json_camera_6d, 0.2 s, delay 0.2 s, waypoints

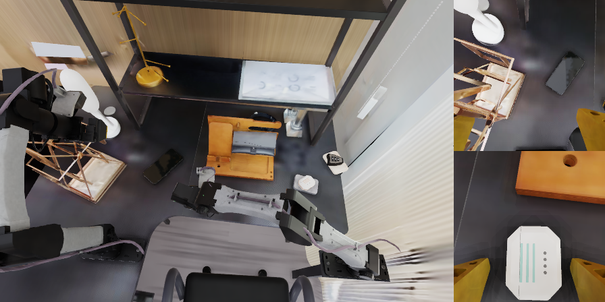R -72 151 868, -2 -6 100, 100 -2 2, 75. L -406 -55 651, 4 6 100, 100 5 -4, 94. Camera 842, 0 -51 -86
{"right": {"position": [-0.072, 0.151, 0.868], "rotation": [-0.018, -0.998, -0.061, 1.000, -0.019, 0.017], "gripper": 0.075}, "left": {"position": [-0.406, -0.055, 0.651], "rotation": [0.051, -0.997, 0.061, 0.998, 0.048, -0.042], "gripper": 0.094}}

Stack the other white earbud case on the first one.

{"right": {"position": [-0.068, 0.147, 0.873], "rotation": [-0.023, -0.998, -0.059, 1.000, -0.023, -0.002], "gripper": 0.074}, "left": {"position": [-0.406, -0.056, 0.651], "rotation": [0.051, -0.997, 0.060, 0.998, 0.048, -0.042], "gripper": 0.094}}
